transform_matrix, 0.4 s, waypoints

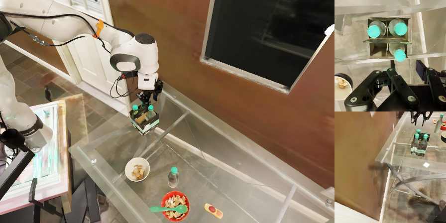R 592 -106 210, 0 2 -100, 92 39 1, 44. Camera 448 -731 949, 21 58 -79, 94 -33 1
matrix: -0.392 0.920 0.003 0.592 0.920 0.392 0.020 -0.106 0.018 0.010 -1.000 0.210; gripper: 0.044

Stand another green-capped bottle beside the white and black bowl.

matrix: -0.372 0.928 -0.004 0.587 0.928 0.372 0.004 -0.106 0.005 -0.002 -1.000 0.166
